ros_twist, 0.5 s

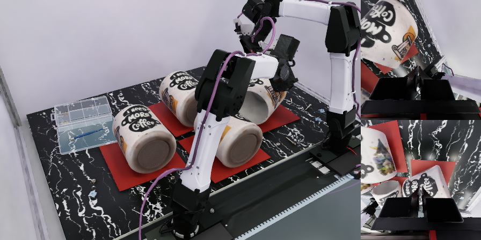R 384 -223 183, 33 17 -93, -2 -98 -19, 0. L 191 -219 192, 42 -72 -55, -52 -69 51, 0. Camera -424 576 752, 69 -41 -60, -52 -85 0

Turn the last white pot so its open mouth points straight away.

right_twist: {linear: {x: 0.035, y: 0.027, z: -0.092}, angular: {x: -0.15, y: 0.19, z: 0.26}}
right_gripper: {position: 0.000}
left_twist: {linear: {x: -0.032, y: -0.008, z: -0.090}, angular: {x: 0.21, y: -0.21, z: 0.01}}
left_gripper: {position: 0.000}
